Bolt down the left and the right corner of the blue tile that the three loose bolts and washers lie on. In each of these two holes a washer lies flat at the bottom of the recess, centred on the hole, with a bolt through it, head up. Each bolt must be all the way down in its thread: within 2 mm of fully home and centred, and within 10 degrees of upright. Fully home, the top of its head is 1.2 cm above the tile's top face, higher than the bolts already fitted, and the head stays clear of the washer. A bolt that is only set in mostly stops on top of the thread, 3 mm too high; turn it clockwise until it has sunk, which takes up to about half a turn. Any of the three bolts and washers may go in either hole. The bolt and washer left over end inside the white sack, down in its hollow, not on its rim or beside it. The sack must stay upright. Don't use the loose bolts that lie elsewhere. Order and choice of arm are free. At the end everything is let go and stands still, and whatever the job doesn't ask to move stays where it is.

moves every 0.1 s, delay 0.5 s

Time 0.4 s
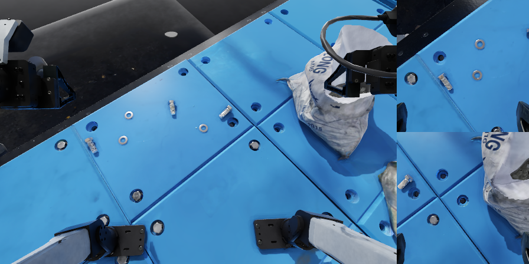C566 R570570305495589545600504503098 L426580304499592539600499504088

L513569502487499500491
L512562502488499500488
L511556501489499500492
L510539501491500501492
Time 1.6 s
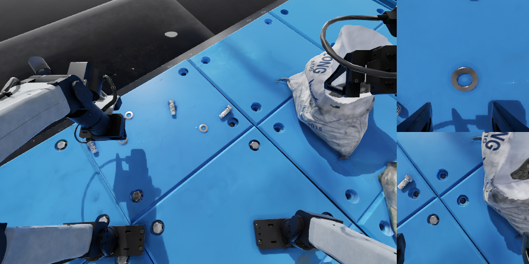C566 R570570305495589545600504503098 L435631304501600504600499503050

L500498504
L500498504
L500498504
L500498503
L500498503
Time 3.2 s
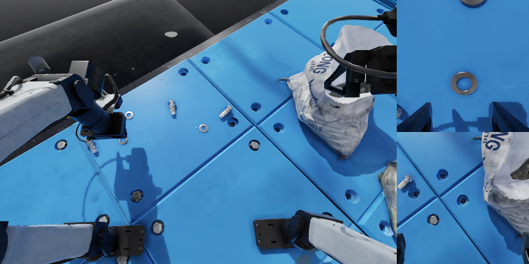C566 R570570305495589545600504503098 L436631307500600506600500503050

L501518486495500499500
L501517487495500499500
L501517487496500499500
L501518487496500499500
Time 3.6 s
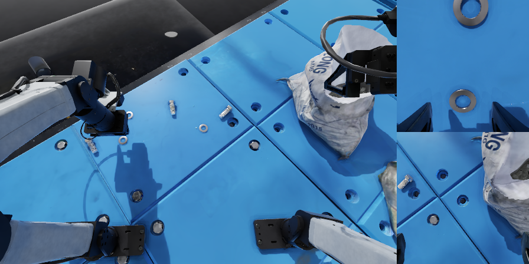C566 R570570305495589545600504503098 L436634310500600510600500503050

L501518486495500499500
L501515486495499499500
L501513486495500499500
L501510486496500499500
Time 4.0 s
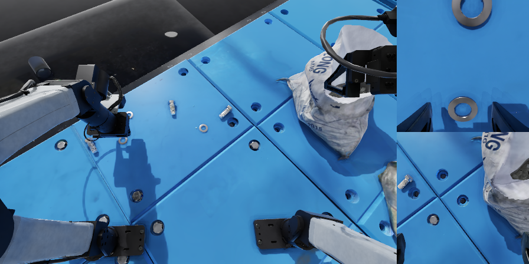C566 R570570305495589545600504503098 L436637310500600510600500503050

L501510486496500500500
L501510487496500500500
L501509487496500499500
L500507490497500500500
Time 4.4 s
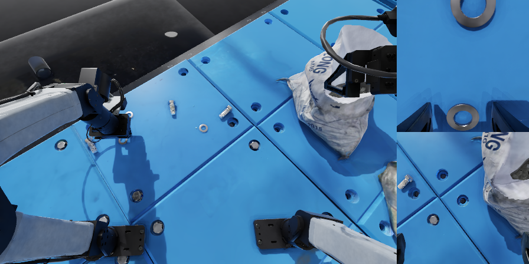C566 R570570305495589545600504503098 L436639310500600509600500503050

L500504494
L500502497
L500502497
L500502497499500500472
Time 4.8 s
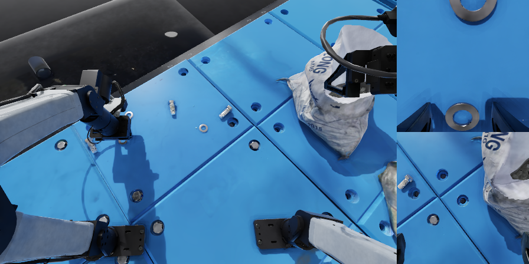C566 R570570305495589545600504503098 L436640308500600507600500503050

L500502497499500500472
L500502497499500500487
L500502498499500500495
L500502498499500500495
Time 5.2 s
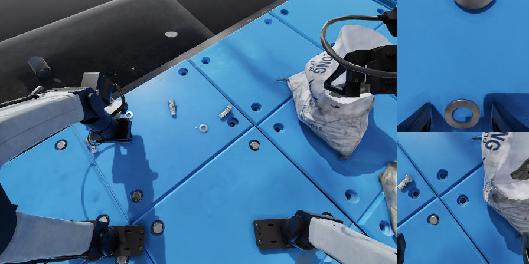C566 R570570305495589545600504503098 L436641307500600507600500503050

L500502498499500500495
L506494499499501500505
L511487500
L529470505500505499500
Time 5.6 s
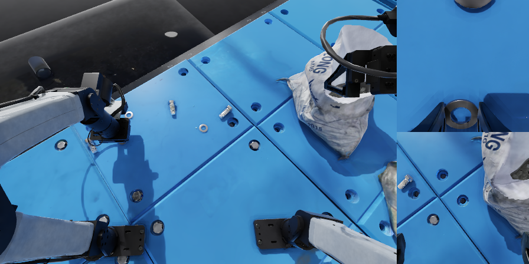C566 R570570305495589545600504503098 L436641307500600507600500503029

L543454513502508499500
L561456525506511499500
L572466529508512498500
L577479525505512498500
L577488520501512499500
L577490520501512500500
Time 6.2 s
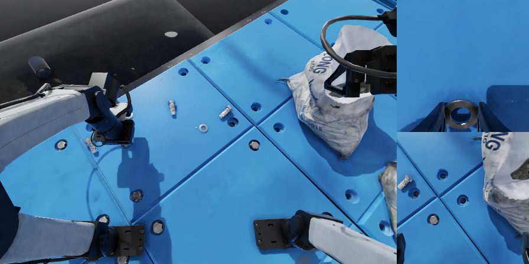C566 R570570305495589545600504503098 L444637305499600499600501496029

L579488522502512499500
L579488522503512499500
L578488522503512499500
L578490521502513499500
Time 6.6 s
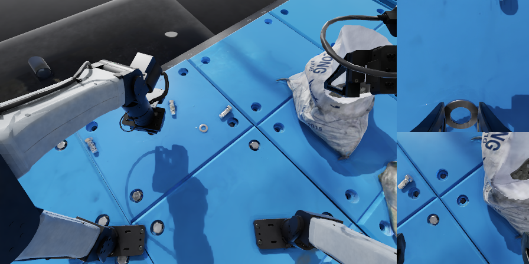C566 R570570305495589545600504503098 L470630312501600504597500477029

L579490522503514499500
L572496520503513498500
L565502518503512498500
L546504514502510499500
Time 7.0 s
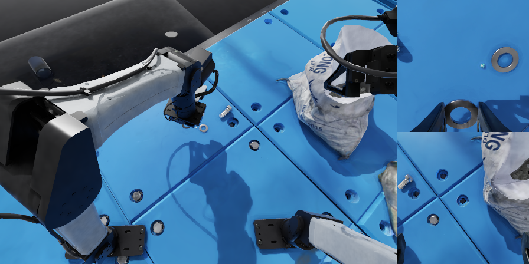C566 R570570305495589545600504503098 L497628317502600503592500461029

L531504512502507498500
L515500508502505498500
L507495506503503498500
L503493503502503499500
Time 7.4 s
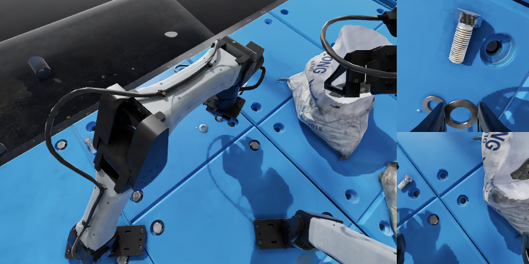C566 R570570305495589545600504503098 L522628322502600503586500448029

L502493502
L503493502
L502496501
L501498501
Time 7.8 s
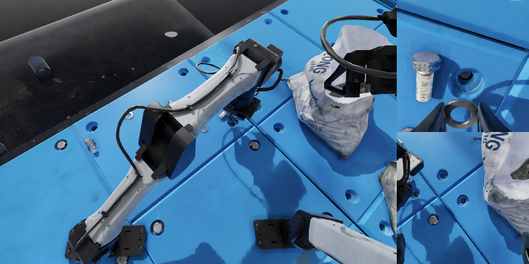C566 R570570305495589545600504503098 L529632324502600503583500444029

hold
hold
hold
L501509499
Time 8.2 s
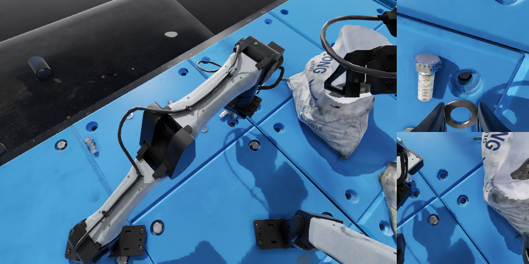C566 R570570305495589545600504503098 L530630325504600504583500444029

L502516498
L499515496
L499503496
L501496500502499497500
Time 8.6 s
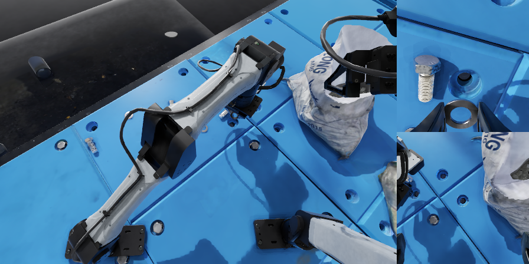C566 R570570305495589545600504503098 L530630325503600505582500442029

L501494500502499497500
L501489500503499497500
L501492500502499497500
L501495500502499498500
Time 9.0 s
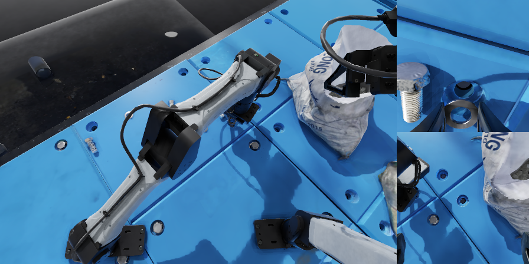C566 R570570305495589545600504503098 L530639324500600502581501442029

L500498499
L500500499
L500500499
hold
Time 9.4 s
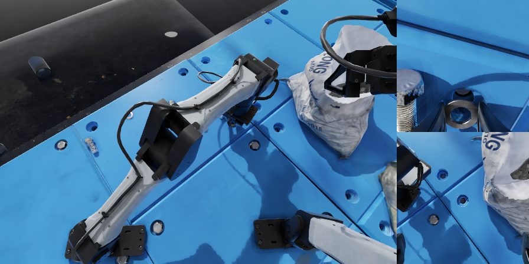C566 R570570305495589545600504503098 L530641324501600503581501442029

hold
hold
hold
hold
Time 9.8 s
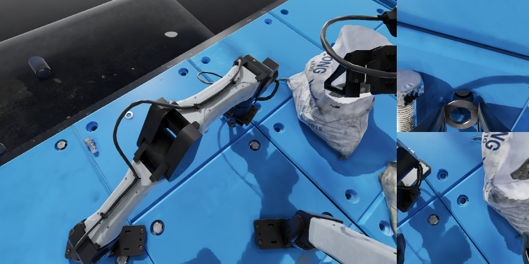C566 R570570305495589545600504503098 L530641324501600504581501442029

hold
hold
hold
hold
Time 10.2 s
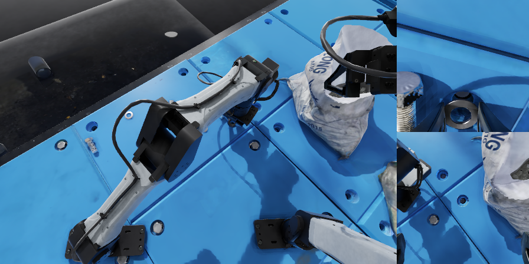C566 R570570305495589545600504503098 L531641324502600505581501442029

hold
L499500499499499500514
L499500499499499500512
L499500500499499500507
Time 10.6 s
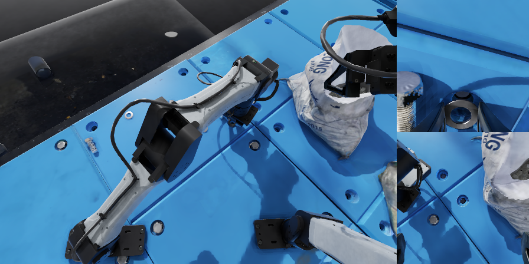C566 R570570305495589545600504503098 L531641324502600505581501442029

hold
hold
hold
hold
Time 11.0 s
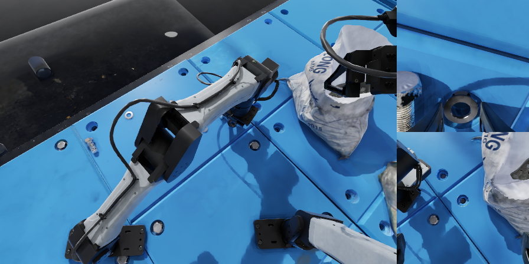C566 R570570305495589545600504503098 L531641324503600505582500442040

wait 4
L500495501
L500489502
L499475503
L498464503
L474469506501495499500
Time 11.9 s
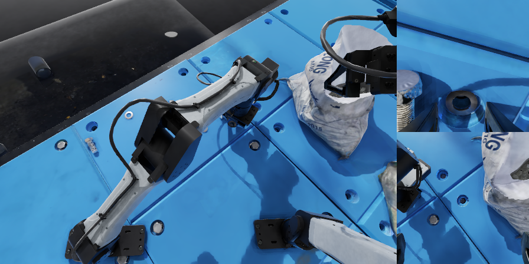C566 R570570305495589545600504503098 L531641324503600504582500443040

L452479509501490498500
L427486508499486500500
L419478511501484499500
L420475510503484498500
